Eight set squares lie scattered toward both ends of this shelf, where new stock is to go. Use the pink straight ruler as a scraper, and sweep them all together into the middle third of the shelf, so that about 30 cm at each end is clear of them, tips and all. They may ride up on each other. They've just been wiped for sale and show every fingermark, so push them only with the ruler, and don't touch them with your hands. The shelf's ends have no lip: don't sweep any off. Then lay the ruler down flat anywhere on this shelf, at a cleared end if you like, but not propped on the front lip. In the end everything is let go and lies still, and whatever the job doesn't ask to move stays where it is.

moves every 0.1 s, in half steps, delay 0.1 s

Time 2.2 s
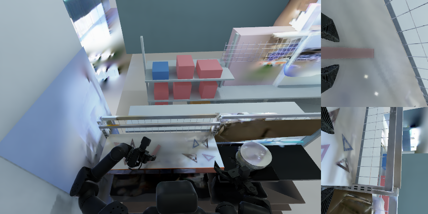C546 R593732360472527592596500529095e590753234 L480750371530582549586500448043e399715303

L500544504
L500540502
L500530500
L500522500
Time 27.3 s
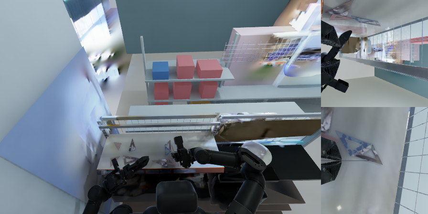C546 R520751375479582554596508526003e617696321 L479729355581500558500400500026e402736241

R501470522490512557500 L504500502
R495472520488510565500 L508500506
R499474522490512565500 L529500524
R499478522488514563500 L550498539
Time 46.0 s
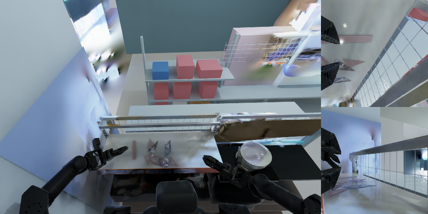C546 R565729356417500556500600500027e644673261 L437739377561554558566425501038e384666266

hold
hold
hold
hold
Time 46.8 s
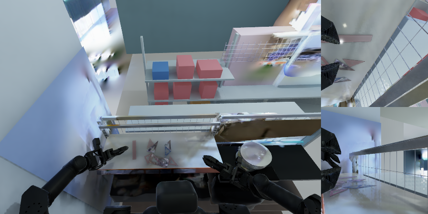C546 R565729356417500556500600500027e644673261 L437739377561554558566425501038e384666266

hold
hold
hold
hold
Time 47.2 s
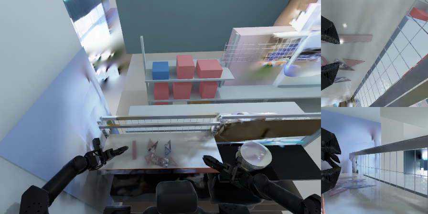C546 R565729356417500556500600500027e644673261 L437739377561554558566425501038e384666266

done
